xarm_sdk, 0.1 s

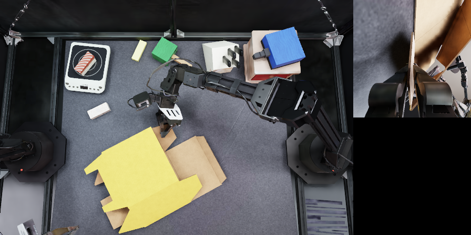R 57 44 52, -79 23 -57, -62 -34 71, 3. L -200 260 196, 32 -62 -72, 89 45 1, 0. Camera -3 -1 857, 14 0 -99, 0 -100 0
right.set_servo_cartesian([56.9, 43.5, 51.9, 129.0, 24.1, -88.2])
right.set_gripper_position(42)
left.set_servo_cartesian([-199.8, 259.9, 196.1, 179.3, 44.1, 116.5])
left.set_gripper_position(0)

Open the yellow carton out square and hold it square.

right.set_servo_cartesian([51.3, 40.8, 67.8, 140.0, 29.0, -83.3])
right.set_gripper_position(0)
left.set_servo_cartesian([-200.3, 259.1, 198.9, 180.1, 44.5, 117.0])
left.set_gripper_position(2)
